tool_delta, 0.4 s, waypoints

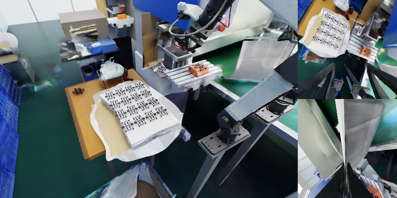R 714 317 841, -13 68 73, -14 71 -69, 7. L 164 223 565, -20 87 46, 59 -27 77, 78. Camera 690, 0 67 74, 100 0 0

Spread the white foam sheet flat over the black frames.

R466502443499475480493 L480506491497499467493
